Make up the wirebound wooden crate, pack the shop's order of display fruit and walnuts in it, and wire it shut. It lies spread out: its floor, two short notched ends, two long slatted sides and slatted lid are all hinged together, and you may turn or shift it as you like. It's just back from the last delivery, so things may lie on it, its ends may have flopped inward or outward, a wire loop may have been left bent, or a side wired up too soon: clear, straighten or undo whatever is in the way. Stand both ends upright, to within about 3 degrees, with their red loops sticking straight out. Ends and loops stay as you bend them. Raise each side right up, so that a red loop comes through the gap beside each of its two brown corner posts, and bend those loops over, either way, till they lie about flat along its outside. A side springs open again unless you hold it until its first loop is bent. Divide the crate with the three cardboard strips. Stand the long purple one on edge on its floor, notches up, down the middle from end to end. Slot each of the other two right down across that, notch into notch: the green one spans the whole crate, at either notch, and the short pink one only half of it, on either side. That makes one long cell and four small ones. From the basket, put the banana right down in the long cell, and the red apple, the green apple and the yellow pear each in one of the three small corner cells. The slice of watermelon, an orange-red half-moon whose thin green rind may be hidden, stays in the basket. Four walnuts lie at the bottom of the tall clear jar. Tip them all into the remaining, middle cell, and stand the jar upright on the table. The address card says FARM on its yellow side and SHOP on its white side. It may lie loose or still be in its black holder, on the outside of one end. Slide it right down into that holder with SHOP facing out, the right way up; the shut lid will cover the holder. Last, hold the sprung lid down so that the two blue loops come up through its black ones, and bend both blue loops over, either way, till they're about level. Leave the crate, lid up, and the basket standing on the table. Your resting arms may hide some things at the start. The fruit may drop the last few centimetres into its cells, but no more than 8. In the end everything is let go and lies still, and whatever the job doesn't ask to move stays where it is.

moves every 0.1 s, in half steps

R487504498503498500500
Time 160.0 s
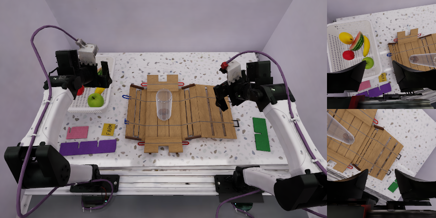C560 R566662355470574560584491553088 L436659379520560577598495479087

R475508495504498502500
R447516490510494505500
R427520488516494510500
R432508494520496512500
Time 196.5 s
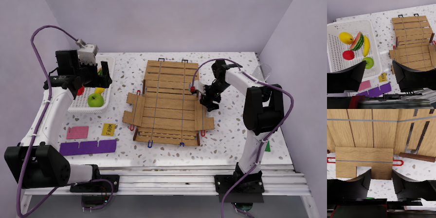C560 R559706372462592499505503600063 L436659379520560577598495479087

R460476489504472517490
R461476488503472516490
R462476485503472516490
R464478486504474515490
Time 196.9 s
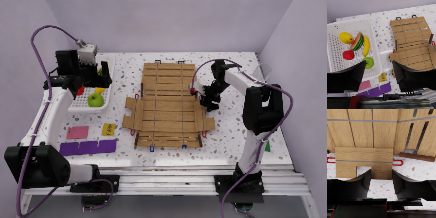C560 R558706372461592497500503600063 L436659379520560577598495479087

R464478486504476515490
R466478487502478514490
R468478487502480514490
R470478489502482514490
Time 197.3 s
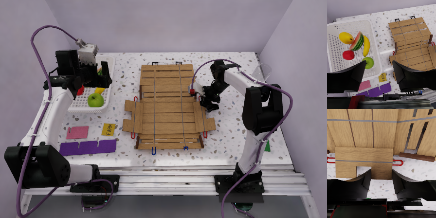C560 R557706371461592496495503600063 L436659379520560577598495479087

R470478489502484514490
R471478490502486514490
R471478490503486513490
R471478490503486513490
R471478490503486513490
R471478490503486513490
R471478490503486513490
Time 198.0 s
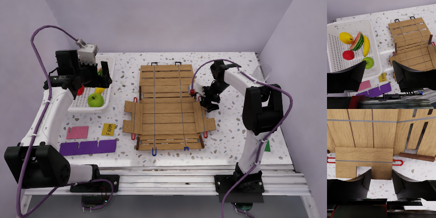C560 R557706371461592495494502600063 L436659379520560577598495479087

R471478490502488512490
R475478492502490512490
R482480494501494510490
R489480499502498509490
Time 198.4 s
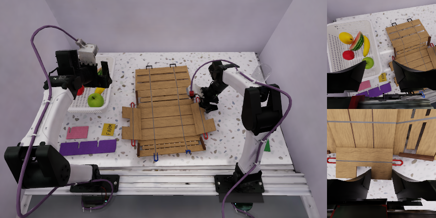C560 R554706369459591492488503599063 L436659379520560577598495479087

R493482504502502506490
R494482505502502506490
R494482505502504506490
R494482505502504506490
R494482505502504506490
R494482505502506506490
R495484507502508506490
R495486507502510506490
R496486508501514507490
R496488508501518507490
R496490511501520507490
R496492511501524507490
R498492513499526508490
R499494511499528508490
R498494513499528508490
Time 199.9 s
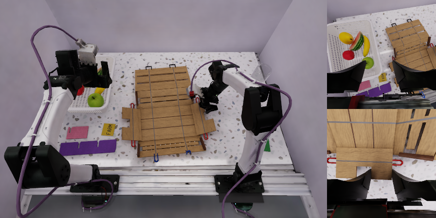C560 R554706369458590492488503599063 L436659379520560577598495479087

R498494513499530508490
R498492513499528508490
R498494513499528508490
R498494513499528508490
R498494513499528508490
R498494513499528508490
R498494513501528507490
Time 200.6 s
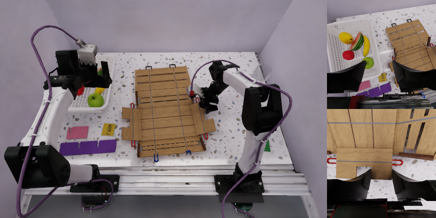C560 R554706369457590492488503599063 L436659379520560577598495479087

R498494513501528507490
R498494513500526506490
R499494514500524506490
R499494514500524506490
R499494514500524506490
R497494515500524506490
R497494515500524506490
R497494515500524506490
R496494514500524506490
R496494514500524506490
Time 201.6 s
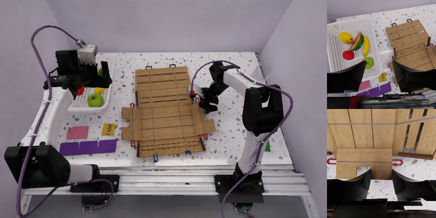C560 R554706369456589493490503599063 L436659379520560577598495479087

R496494514498522504490
R499494514500522503490
R499494514500522503490
R499494514500522503490
R499494514500522503490
R499494514500522503490
R499494514500522503490
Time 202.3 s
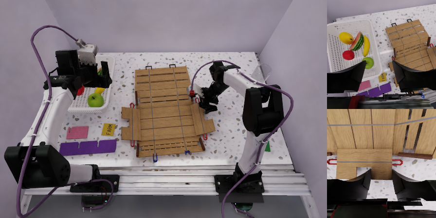C560 R553706369455589493491503600063 L436659379520560577598495479087

R502496514500520503490
R502498514500518500490
R503498513499516498490
R506500513500516497490
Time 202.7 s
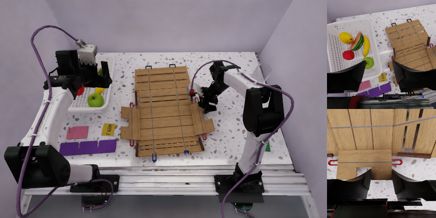C560 R552705369453588494493503600062 L436659379520560577598495479087

R507500512500514497490
R507500512500514497490
R507500512500514497525 L500500500500500500460
R507500512500512497525 L500500500500500500460
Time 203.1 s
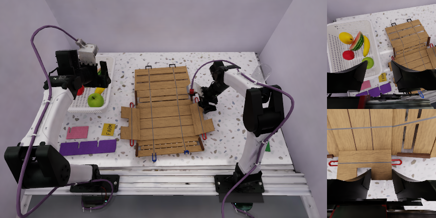C560 R551705370451587496495502600074 L436659379520560577598495479064

R508502509500508497523 L500500500500500500463
R519510492494502490500 L500500500500500500491
R524514482491498486500 L500500500500500500494
R527514480490496485500
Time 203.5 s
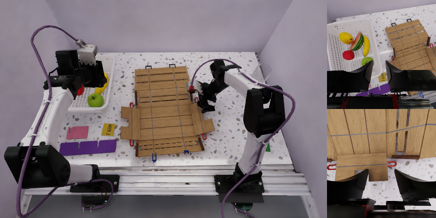C560 R550703372447585499496499600086 L436659379520560577598495479041

R533500480491496484500
R536488480491494484500
R541466481491496484500
R548450483491498484500
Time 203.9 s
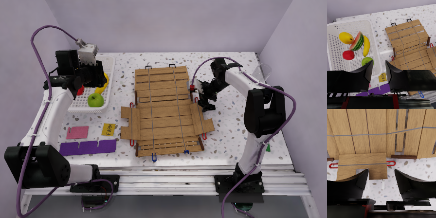C560 R550699372447585500495497600086 L436659379520560577598495479041

R553450479487508485500
R554462471481516484500
R550486463473530486500
R546504461468542487500
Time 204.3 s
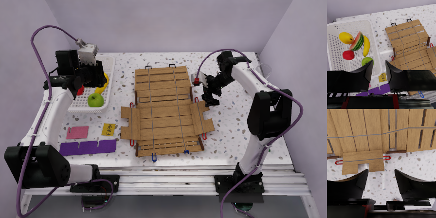C560 R553691374445584504502496600086 L436659379520560577598495479041

R543514464465550490500 L504508489497500497500
R541520465464556491500 L505514478495500494500
R540526467464558494500 L511532454487498488500
R539528472465558493500 L517544431482498481500
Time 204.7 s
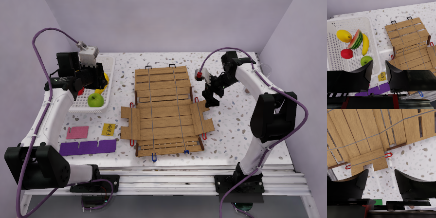C560 R554689371443582509524506597086 L437662376521562575598493480041

R536528475469548492500 L519536432483498480500
R534526479472542492460 L521538425482498479500
R534526479474540491460 L519542424479496476500
R534528479472540492464 L520556412474494472500
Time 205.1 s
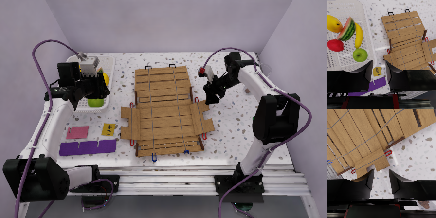C560 R555689371442580513540514590047 L439667367525566571597483481041

R534530479477534491491 L516546426478496477500
R533528480477534491494 L519544426479496476500
R533530477475534492500 L523544425478496474500
R533528480474538493500 L526554413474494472500
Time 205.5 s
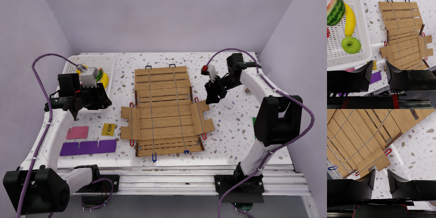C560 R556689371441579517551520583040 L441674357530569566595473485041

R533530480477532491500 L522544427477494475500
R534530482475534492500 L522544427477494475500
R531530481476534494500 L522546424477494472500
R534530482475538495500 L525556411471494469500
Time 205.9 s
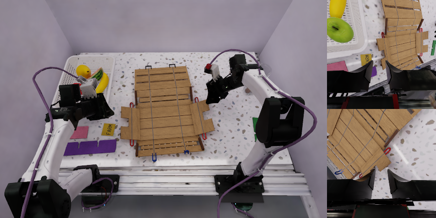C560 R557689370441578520559526576040 L443679348534571562593464490041

R533530480478532492500 L522544424475494474500
R533528483476536494500 L526544426475494474500
R531530484475538495500 L529548426474494472500
R533530483473540496500 L528552421474494472500
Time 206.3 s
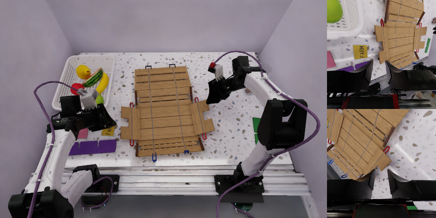C560 R558689370440576524569533565040 L446687337540573555589454498041

R534532484472546500500 L530554430474494472500
R536532483470550502500 L533550443478494474500
R534532484468556506500 L533546464482496479500
R535530486467558507500 L530538486487498485500
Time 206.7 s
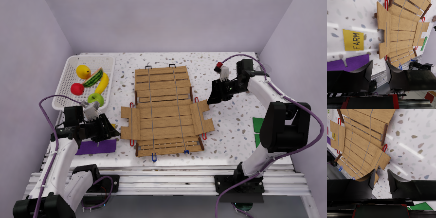C560 R560690368439574530577544547040 L449695329544575549584446506041

R533530490468558509500 L527522504497500490500
R533530490468558511500 L525516511499502493500
R528534492469554510500 L518512506499500493500
R525538495471548509500 L510510502
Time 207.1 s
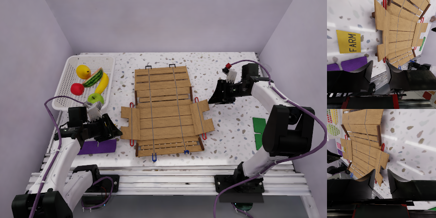C560 R561690368439570537579556525040 L451696331546574549583444506041

R517544501476538502500 L506508498
R512548505479528497500 L506508495
R512550505481522493500 L506508495
R511552504484516490500 L506508492
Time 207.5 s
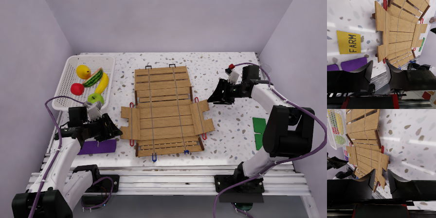C560 R560690369439568541578561515040 L451697331546573550582444506041

R510558499483514489500 L506508492
R510564497481512487500 L506508492
R509566495481510487500 L506508492
R510566497481510484500 L506508492
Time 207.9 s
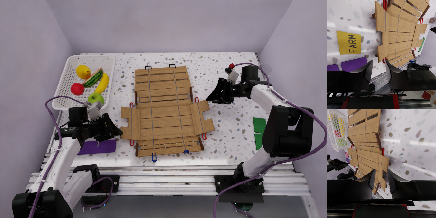C560 R559690371439566543577562514040 L451697331546573550582444507041

R513566494480508486500 L506508492
R516566491479508484500 L505506493
R519566489479510484500 L505504496
R519564489479510484500 L506500498
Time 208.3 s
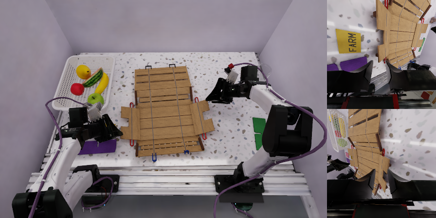C560 R559691371439566543577562514040 L451697331546574549582443508041

R519564489479508484500 L504500499
R518564487479508484500 L505500496
R518564487479508484500 L503500497
R518564487479508484500 L503500497
R519564489479508484500 L503500497
R518564487479508484500 L503502497
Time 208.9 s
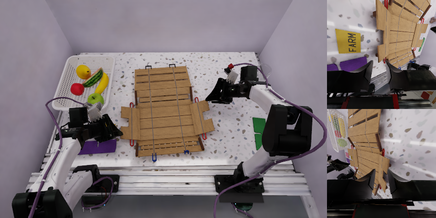C560 R559692371438566543577563513040 L452697331546574549582443508041

R519560489480508483500 L503500497
R519550489483508483500 L503500497
R521548490485508482500 L503500497
R521548490484508484500
R522548489484508484500
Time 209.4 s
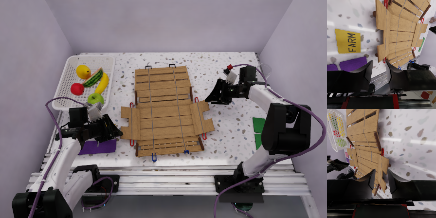C560 R559693371438567542577563513040 L452697331547574549582443507041

R522546489484508484500
R521546490484508484500
R521548490484508484500
R522548489484508484500
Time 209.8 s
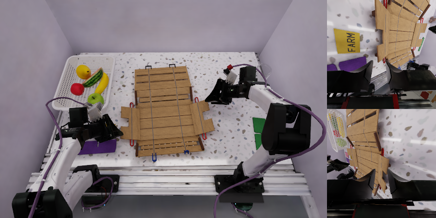C560 R559693371438567542577563513040 L452697330547573549582443507041

R521548490484508484500
R522548489484508484500
R522548489484508484500
R521548490484508484500
R521546490484508484500
R521548490484508484500
R521548490486508483500 L501504502
R521548490486508483500 L503508503
R520548493485508482500 L508516509
R519546495486508483500 L510520515
R520546496486508483500 L509514516
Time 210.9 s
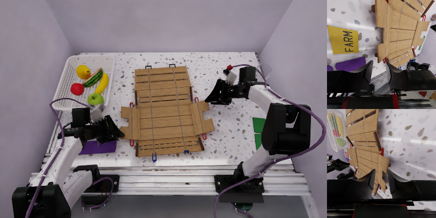C560 R558693371438567541577563513040 L454700330549574546581442508041

R519546497486510483500 L505512522505498503500
R520546499486510483500 L502508524507496505500
R520546499486510483500 L502512524507496505500
R520548499487508482500 L499514524504494505500
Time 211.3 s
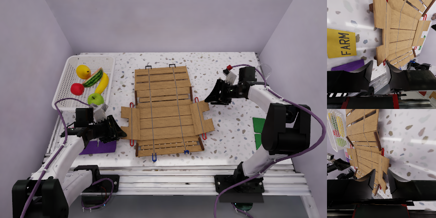C560 R558693371438567541577563512040 L455702331550574545581442507041

R521548500487508482500 L499512524504494505500
R520546502487508482500 L499512524505494506500
R521546500487508482500 L497508521507496505500
R521544500487508482500 L494504518507496505500
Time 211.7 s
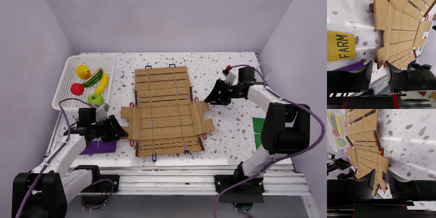C560 R558694371438567541577563512040 L456704332549574545581442507041

R523542502487510482500 L491500518507496505500
R523542502487510482500 L492500515507496505500
R523542502487510482500 L492498515504496505500
R521542500489508483500 L493500514504496505500
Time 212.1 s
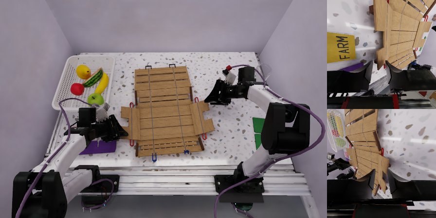C560 R558694371439568541577562512040 L456704333549574545581442507041

R521542500489508483500 L492500512504496505500
R520538502490508485500 L493498514504496505500
R520530502491508484500 L493496514507496505500
R520528502493508485500 L493496514507496505500
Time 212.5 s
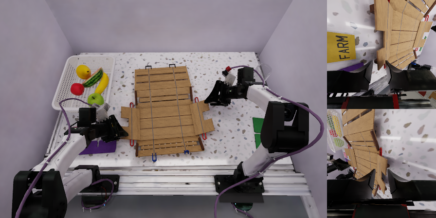C560 R558696371440569540578562510040 L456704332549574545581442508041

R518528500493506485500 L493496514507496505500
R520526502493506485500 L492496512507496505500
R518526500493506485500 L492498512505496506500
R520526502493506485500 L493498511504496505500
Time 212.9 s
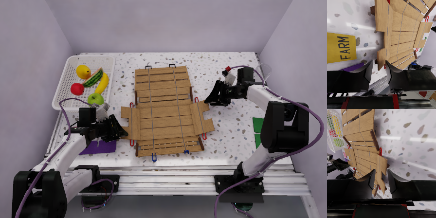C560 R558696371440569540578562510040 L456704333549574546581442508041

R518526500493506485500 L495496510505496503500
R518526500493506485500 L495496510
R518526500493506485500 L495496510
R518526500493506485500 L495496510
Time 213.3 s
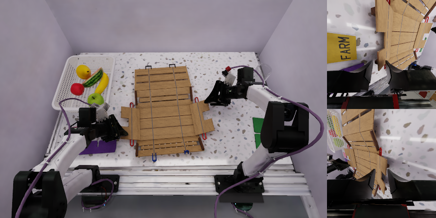C560 R558696371440570540578561510040 L456704333548574546581442508041

R518526500493506485500 L496496508
R517524501494506487500 L495498507
R514518501495506491500 L495498507
R510510499496504493500 L495498507
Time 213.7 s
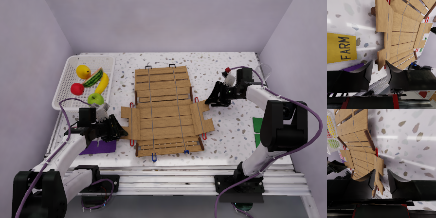C560 R560698371444573540581558507040 L456704333548574546581442508041

R507504499 L496496508
R506504500 L496496508
R504502499 L496496508
R504502499 L497498505
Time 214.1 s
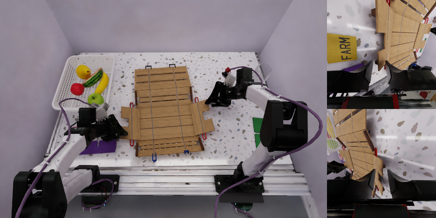C560 R560699371445574540582557507040 L456704333548574547581443508041

L497498505
R504502499 L497498505
R501504502 L497498505
R498508501 L497498505
R492514506 L497496505
R486520512 L498496504
R482518515500502494500 L501492504501500507500
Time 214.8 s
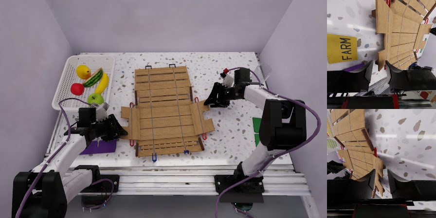C560 R559701371445575538582557506040 L456704334547574548582443508041

R480512520504502489500 L505486503499500511500
R480496520506504482493 L511478504498500520493
R481484518508504475493 L512466508498498525493
R484472519508506469493 L515456511499496533493
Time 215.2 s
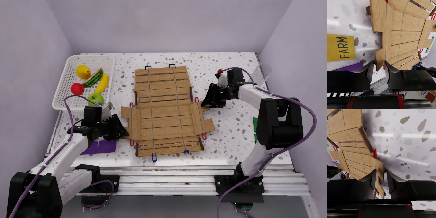C560 R556703371453580537587548506034 L458703333541579546587452506035

R473458515509504467500 L517454511499494533500
R465448511510502468495 L524452513500494534495
R457442508511502470500 L530452514500492531500
R450440503511500473504 L534458516499492533504
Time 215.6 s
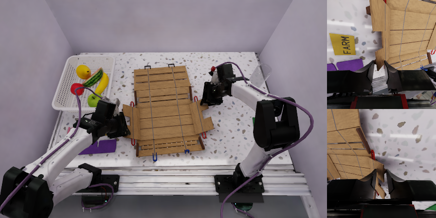C560 R555702372472588538596528506031 L460699333523587544596471506031

R443442501511500475500 L540460516499492530500
R440448501510500478500 L544464518499492527500
R439456499510500481500 L545468517501492520500
R445466500508500488500 L540472516502494514500
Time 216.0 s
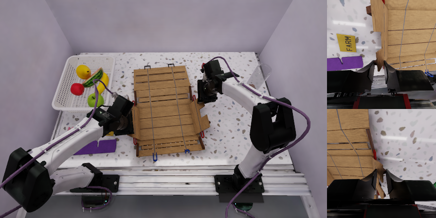C560 R549696372487590541599510508028 L465696334507590543599489507029

R452474499506502492506 L536478514503494510506
R463484500505502493500 L533480514502494509500
R470490499502504490500 L534482513502494509500
R476494499502504490500 L534482513502496506500
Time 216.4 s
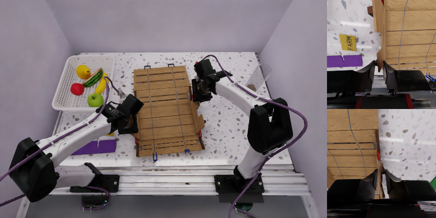C560 R545693372493590543600504509025 L467694334499590543600498507026

R477496501501504492507 L532484513502496506506
R477496501501504492500 L530486511502496506500
R480498501500504494490 L526488509501496504490
R483500501500502497487 L521488509501496502488
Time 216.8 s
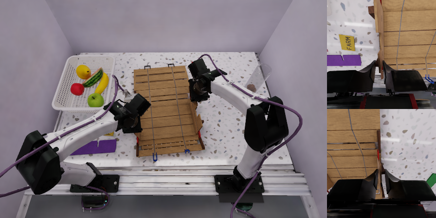C560 R543693372498590543600498509020 L471694335496590543600501508020

R486500502501502502490 L514490507502496499490
R491502502501502502493 L506490508500498500492
R496502501500502500494 L502492506500500503494
R496502501500502500494 L502492506500500503494
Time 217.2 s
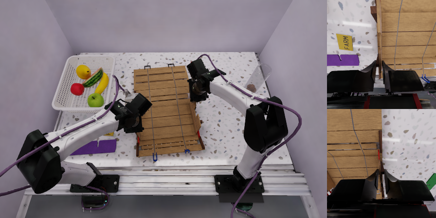C560 R542693372498590543600499508017 L472693335497590543600499509017

R496502501500502500504 L500492506501500504494
R496502501 L500492506501500504504
R496502501 L500492506
R496502501 L500492506
R496502501 L500492506
R498502501 L500492506
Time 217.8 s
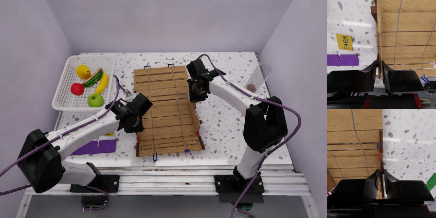C560 R541693372497590543600499508017 L472693335496591542600500509017

L497494505
L497494505
L497494505
L497494505
L497494505
L497492505
L497494505
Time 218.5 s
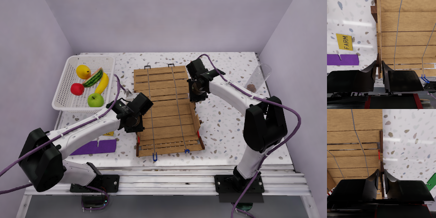C560 R541693372498590543600499508017 L472693335496591542600500509017

L495494504
L495494504
L497494505
L495494504
L495494504
L495494504
L495494504
L495494504
L497494505
L495494504
L495494504
L497494505
R498500501 L497494505
R498500504 L498494507
R498496507 L499494511
R498494510 L500494516504502502500
R499494511502502499500 L499494524504504502500
